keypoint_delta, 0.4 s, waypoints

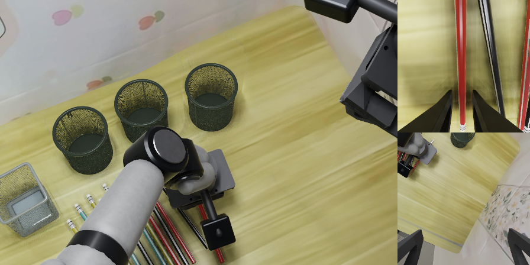R 178 459 282, -11 95 29, 52 -20 83, 89. L -4 859 295, -2 100 7, -94 0 -35, 21. Camera 872, 0 90 43, 100 0 0

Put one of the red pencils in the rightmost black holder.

R502502500498501496503499503 L500500500520500507480500493
